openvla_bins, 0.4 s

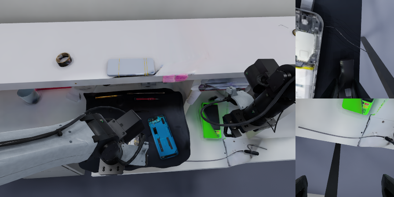R 289 100 507, -3 57 82, 96 -21 17, 82. L -101 206 520, -1 55 84, 3 84 -55, 17. Camera 570, 3 -56 -83

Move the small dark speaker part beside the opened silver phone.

128 128 128 128 128 128 211 127 133 132 124 123 131 38
